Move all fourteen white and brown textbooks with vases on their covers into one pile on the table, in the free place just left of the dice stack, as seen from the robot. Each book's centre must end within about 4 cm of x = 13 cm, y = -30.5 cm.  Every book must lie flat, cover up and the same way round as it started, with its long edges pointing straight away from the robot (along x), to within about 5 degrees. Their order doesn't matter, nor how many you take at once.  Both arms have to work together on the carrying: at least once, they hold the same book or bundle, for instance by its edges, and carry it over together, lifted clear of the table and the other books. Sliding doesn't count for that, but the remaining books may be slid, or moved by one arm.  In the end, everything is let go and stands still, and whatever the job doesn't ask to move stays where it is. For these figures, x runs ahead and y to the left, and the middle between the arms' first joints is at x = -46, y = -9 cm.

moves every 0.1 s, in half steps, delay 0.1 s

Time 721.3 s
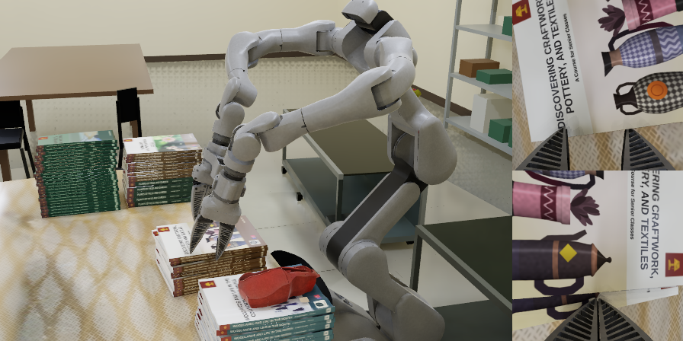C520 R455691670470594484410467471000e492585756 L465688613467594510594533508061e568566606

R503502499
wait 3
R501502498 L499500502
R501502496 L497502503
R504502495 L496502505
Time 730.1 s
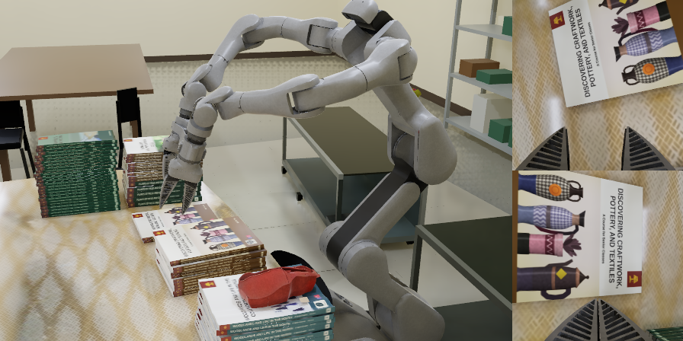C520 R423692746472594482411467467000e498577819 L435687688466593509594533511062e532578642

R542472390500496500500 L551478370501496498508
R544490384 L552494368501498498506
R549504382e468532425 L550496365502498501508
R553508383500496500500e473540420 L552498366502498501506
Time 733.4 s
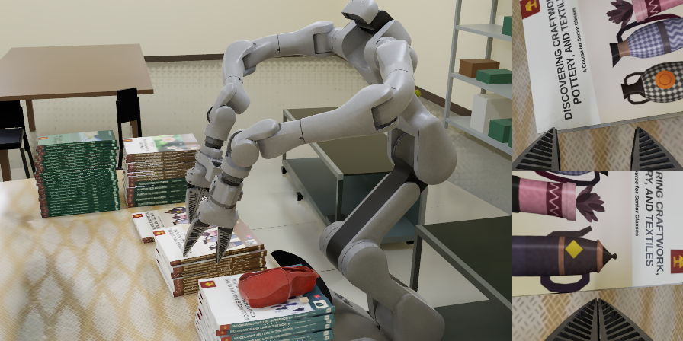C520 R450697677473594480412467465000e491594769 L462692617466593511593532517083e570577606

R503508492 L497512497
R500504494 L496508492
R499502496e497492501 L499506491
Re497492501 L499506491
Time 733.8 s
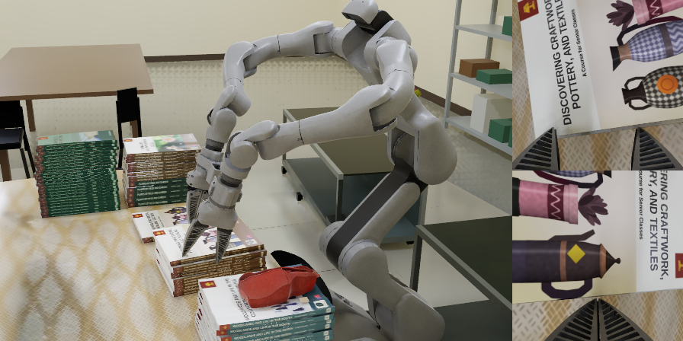C520 R451699676473594480412467465000e491595768 L462693618466593511593532517085e569578606

R499498497 L499506491
L499506491
L501506492
L501506492
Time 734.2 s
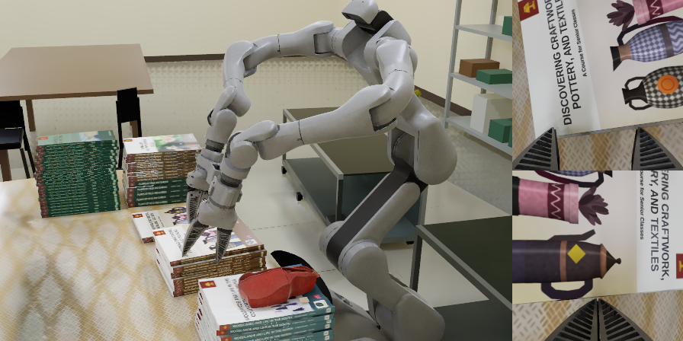C520 R450699676473594480412467464000e491594767 L462693618466593511593532517085e569578606

L501506492
L499506491
L500500489
L501494490
L504494484
L504492478
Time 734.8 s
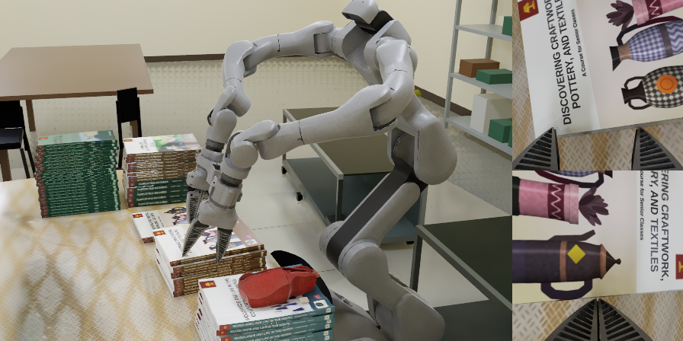C520 R450699676473594480413467464000e491594768 L462693618466593511593532517085e569578606

L502494484
L498496487
L498498489
L498498489
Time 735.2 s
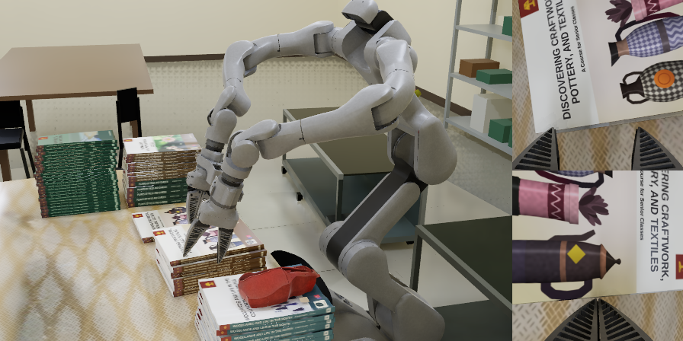C520 R450699676473594480413467464000e491594768 L463693617466593511593532517085e570577606

L497498490
L497498490
L499500491
L499500496
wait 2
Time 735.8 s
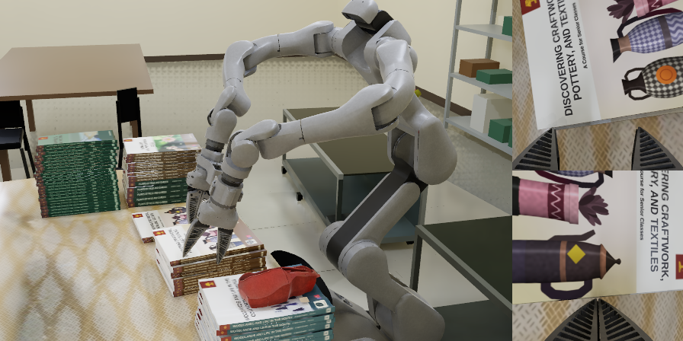C520 R450699676473594480413467464000e491594768 L462692615466593510593533517085e570577606

L500506500
L500512500
L499514504
L499512508
L499508508
L500508506
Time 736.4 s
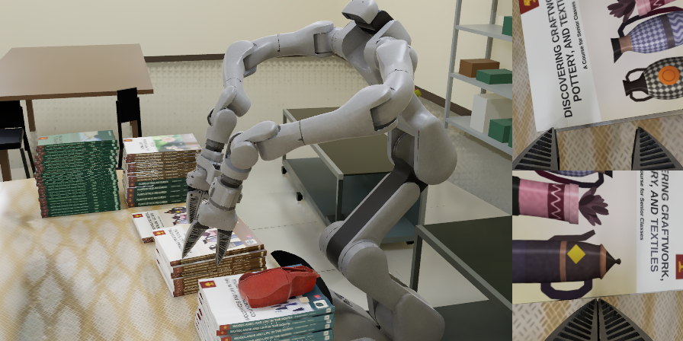C520 R450699676473594480413467464000e491594768 L462693616465593510593533517085e569577606

L501506504
L501506504
L501504503
L501504503
L501504503
L501504503
L501504503
hold
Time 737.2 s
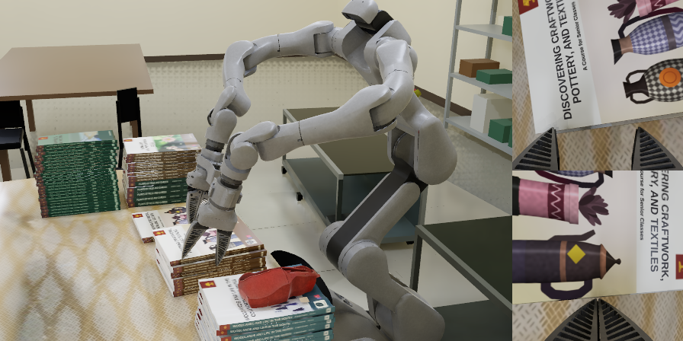C520 R450699676473594480413467464000e491594767 L462694616465593510593533517085e569578606

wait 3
R501500496 L499502502
R501502492 L497502501
R502502488 L497502501
R507502487 L498502499
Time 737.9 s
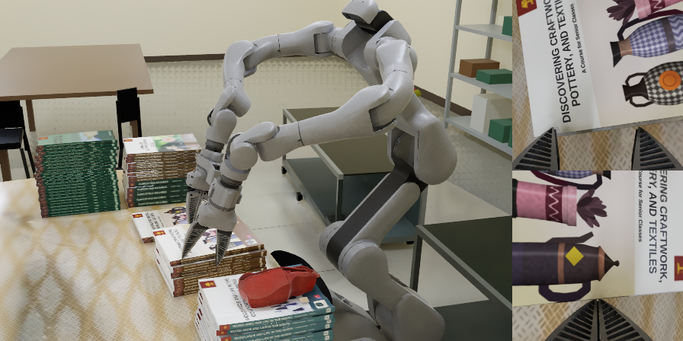C520 R450699675472594480413467464000e491594767 L461694617465593510593533517085e568578607

R510502484499498497500 L498502499
R513502481
R513502481 L497500503
R512502485 L497500508
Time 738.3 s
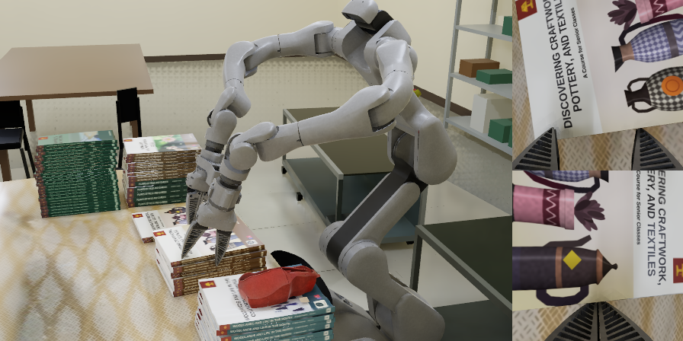C520 R450699673473594480413467464000e491594765 L461695617466593510593533517085e568578607

R512498483496498499500 L495496513504502501500
R514496479 L494494517
R514496478496496499500 L492492523
R516492472494496498500 L490490528506504502500
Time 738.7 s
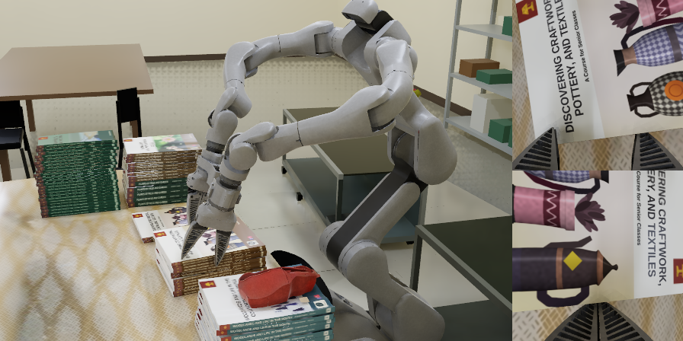C520 R451699672473594479413467464000e492594764 L461695617466593510593533517085e568578607

R517488470494496498500 L489486530506504502500
R518482466494494498500e499486491 L489480532505504504500
R518472466494494498500e496480492 L489470532505504504500
R515464463494494498500 L487462529505504504500
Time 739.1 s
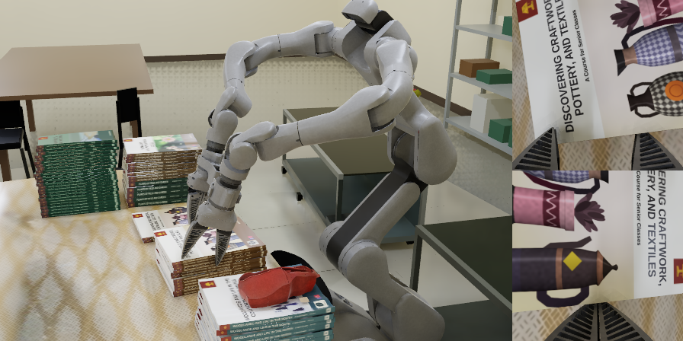C520 R451698673473594480413467464000e491594764 L461694618466593509593532517085e568578607

R517462464494494498500 L485456529506504502500
R520462467494494498500 L487456529508506503500
R520472469494494498500 L485466531507506505500
R519482471492496497500 L486476533507504505500
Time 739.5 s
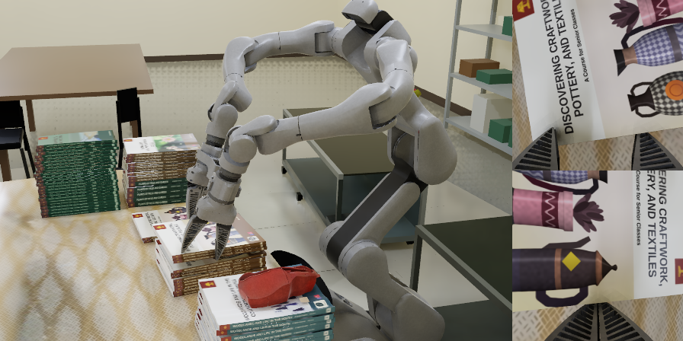C520 R451693672472594479413466463000e491590764 L461690617466594509593532517085e569576606

R519488471492496497500 L488482534507504505500
R517488470494496498500 L486482533507504505500
R519490471494496498500 L486484533506504502500
R519490471495496496500 L488484534506504502500
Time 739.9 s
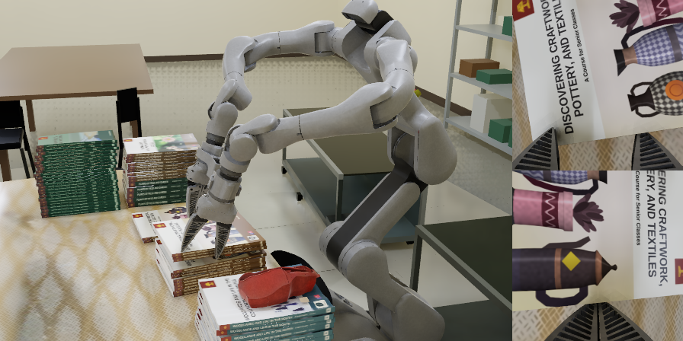C520 R451693672472594479413466464000e490590764 L461689617466593509593533517085e569576606

R520490469495496496500 L489484532508504503500
R520490467492494497500 L489484530508504503500
R520488467492494497500 L489484530508504503500
R520490467492494497500 L489486530506504502500
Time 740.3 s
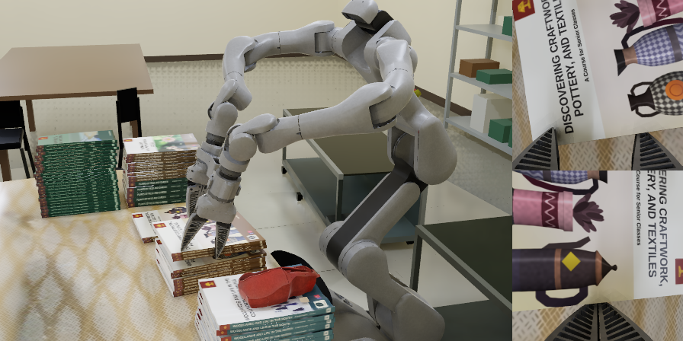C520 R451693672472594480413467464000e490590764 L461689618466593509593532517085e569576606

R519490464494494498500 L488486528505504504500
R519490464494496498500 L488484528505504504500
R520490467492494497500 L487484529505504504500
R520490469492494497500 L487486531506504502500
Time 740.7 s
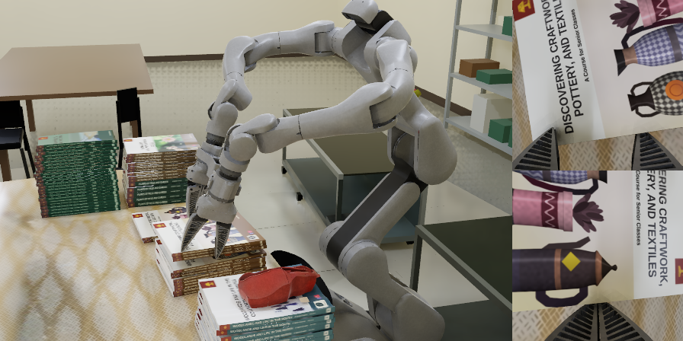C520 R451693672472594480413466464000e490590764 L461689617466593509593532517085e569576606

R513476475492496497500 L481474540507504505500
R507464479492496497500 L478464549507504505500
R499454497492496499500 L470456572505506504500
R495452513492494499500 L468454590506506502500
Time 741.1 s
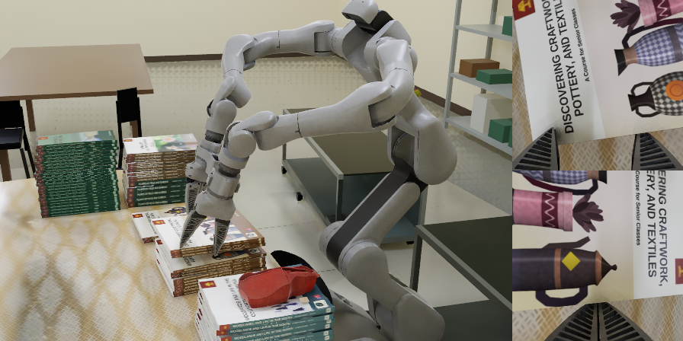C520 R450690674472594479413466464000e489588768 L460687620465593509593533517085e568575606

R487462536492496497500 L460464613508508503500
R481474546492496497500 L454474628508508503500
R476482555492496499500 L453480636508508503500
R473480556492494499500 L452480640508508503500
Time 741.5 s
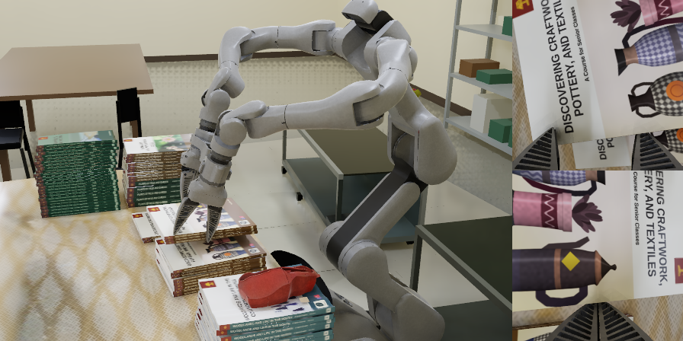C520 R445686686472594479412466465000e487584779 L455684631466593509593533516085e563575609

R473480558492494499500 L452482640508508503500e443520541
R472478556491494501500 L452482640508508503500e441522547
R477482553492494499500e519496579 L457490638506508500500
R477482551492494499500e524502576 L460490635506508500500
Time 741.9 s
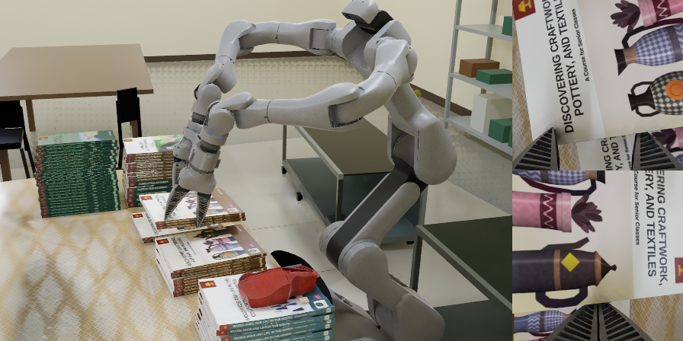C520 R435686709471594480412465467000e489580798 L445683654465593510593533516085e550578618

R480492556492494497500 L460488636506508502500
R488502557493492495500 L458492634504508501500
R491518556493492495500 L457506633506510502500
R492532552493494495500 L456518629506508502500
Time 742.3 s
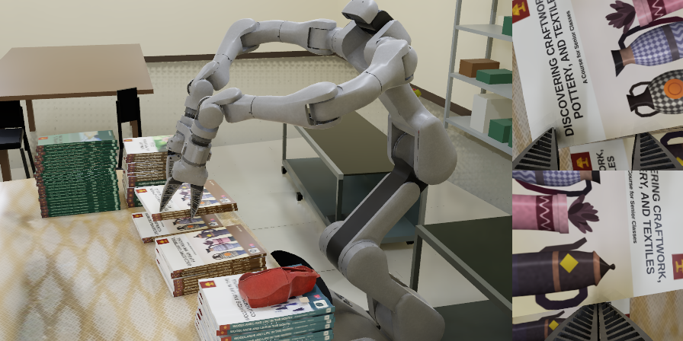C520 R429686725471594480412466467000e494580811 L440684671467594510594532515085e540580628

R496550547494494494500 L462538624506508502500
R500564542496494494500 L465548621506508502500e466540590
R503566533496494494500e521542518 L470550613508508503500e473538586
R502562524495492496500e519542513 L478550609508508501500
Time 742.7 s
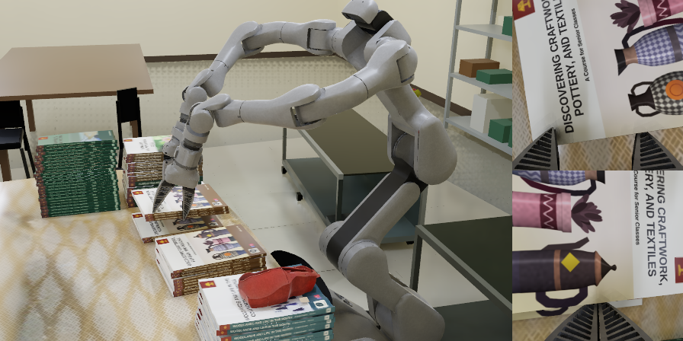C520 R422697744472594481411467468000e499584819 L431694689466594510594532514086e531586646

R511558506493492495500 L486544586508508501500
R514552490493494495500 L490538571508508503500
R512538472494494498500 L491528550506506502500
R511526464494494500500 L492520540506506502500
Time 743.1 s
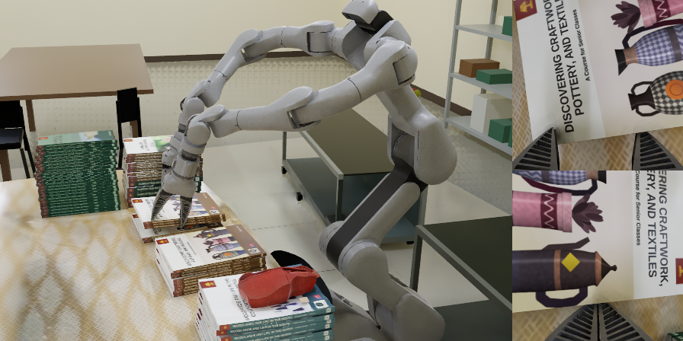C520 R420708752472594481411467468000e502590821 L428704697466593511594532514086e529591658

R510510459492492499500 L494504536506506502500
R514500460492492497500 L496494535506506502500
R514494460494494498500 L496490535506504502500
R515494459494494498500 L496490535506504502500
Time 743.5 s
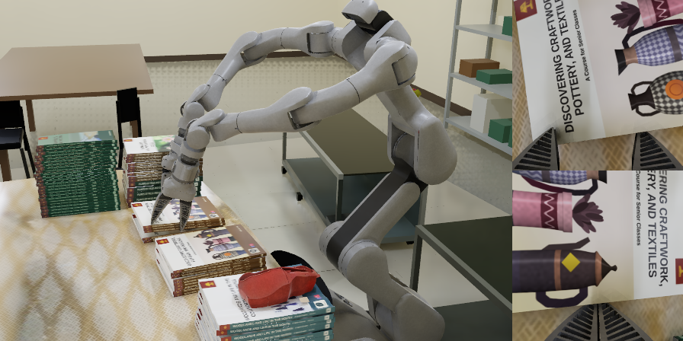C520 R419712753472594480411467468000e502592820 L428707697466593511594532513086e528592661

R514494460494494498500 L496490535506506502500
R514494460494494498500 L496488535506506502500
R514494460494494498500 L495488537508506503500
R514494460494494498500 L495488537508506503500
R515494463494494498500 L495488537506506502500
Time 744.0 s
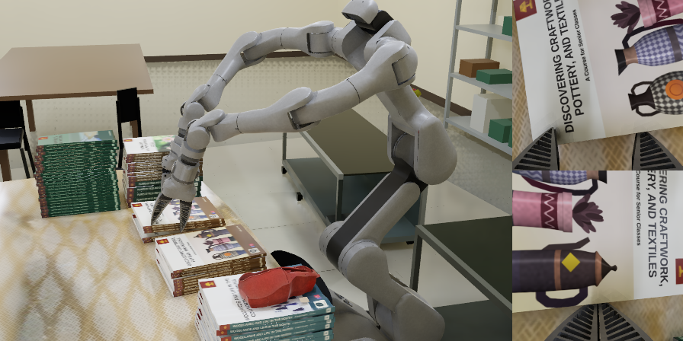C520 R420712752472594480411467468000e501592820 L428708697466593511594533513086e528592661

R515494463494494498500 L497488539506506502500
R513494462494494498500 L497488539508506503500
R513494462494494498500 L495488537508504503500
R513494462494494498500 L495488537506504502500
R513494462494494498500 L495486537506504502500
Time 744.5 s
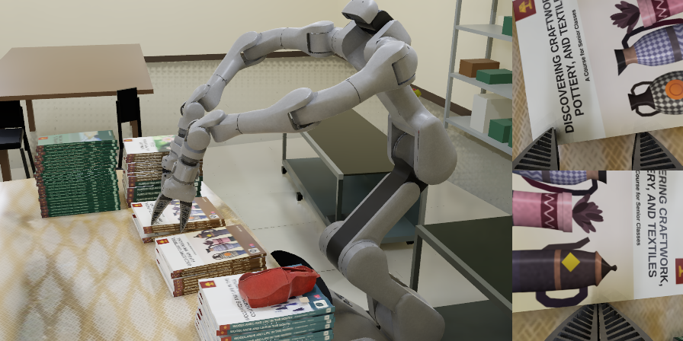C520 R420712752472594481411467468000e501592820 L428708697466593511594533513086e528592661

R516496467494496498500 L494488536506506502500
R517498470494498498500 L492492533506508502500
R514504479496500499500 L494498523506508502500
R510508489 L498500512504504501500
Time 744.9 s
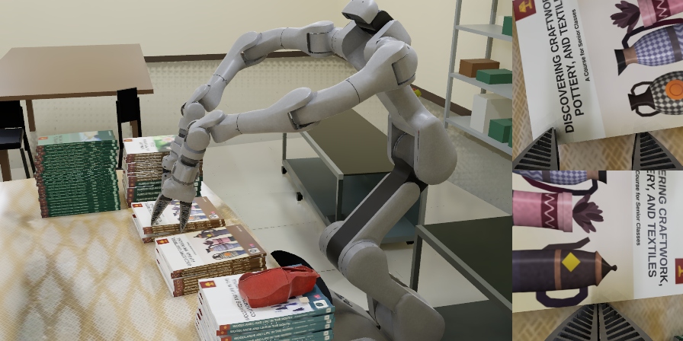C520 R420712753471594481411466469000e502592820 L428708697466593511594533512086e528592661

R505508498499500497500 L500502500
R502506507 L501500492500500500500
R501492509 L504490489
R500482511 L507480487
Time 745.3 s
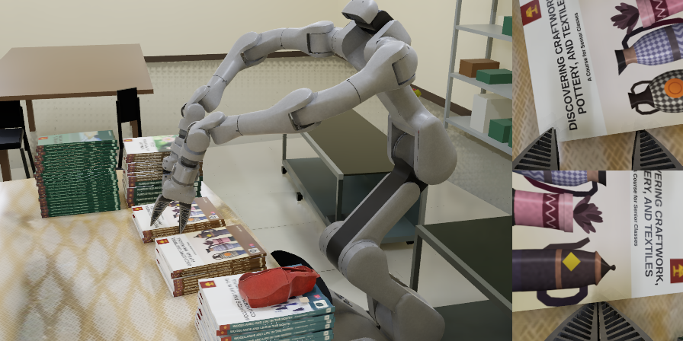C520 R420713753472594480411467469000e502592820 L428709697465593512594533511086e529592660

R500456500 L506454483
R501436492 L507432479
R506424470 L514422456
R513424452 L523424436
